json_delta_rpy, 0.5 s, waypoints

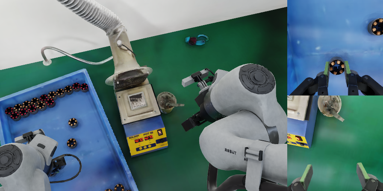R 459 -223 173, 23 5 -97, 25 -97 1, 90. L 467 282 42, 18 3 -98, 15 -99 0, 34. Camera 184 39 893, 49 -14 -86, -28 -96 0

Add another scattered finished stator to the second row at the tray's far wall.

{"left": {"position": {"x": 195.3, "y": -48.5, "z": 18.9}, "rotation": {"roll": 0.1, "pitch": 0.8, "yaw": 5.7}, "grip": 0.00}}
